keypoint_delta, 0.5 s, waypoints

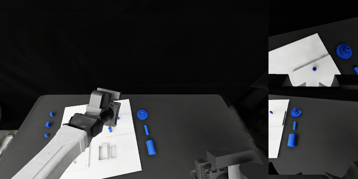R 218 456 41, -12 72 68, 99 1 17, 49. L -93 520 261, 18 74 65, 97 -1 -26, 29. Camera 621, 1 76 65, 100 -2 0

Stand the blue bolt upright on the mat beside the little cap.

R500500500504500501496500499 L504518502506505491498505496
